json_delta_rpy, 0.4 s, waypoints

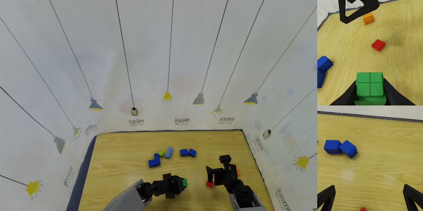R 424 -233 135, 75 12 -65, 14 -99 -1, 89. L 356 -65 108, 25 -86 -44, -96 -15 -25, 31. Base. Camera 157 60 931, 64 -1 -77, 0 -100 1

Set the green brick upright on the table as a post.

{"right": {"position": {"x": -0.1, "y": 0.0, "z": 0.0}, "rotation": {"roll": 0.0, "pitch": 0.0, "yaw": -0.1}}, "left": {"position": {"x": -3.4, "y": 15.7, "z": 0.0}, "rotation": {"roll": -8.3, "pitch": 7.9, "yaw": 11.5}, "grip": 0.00}}
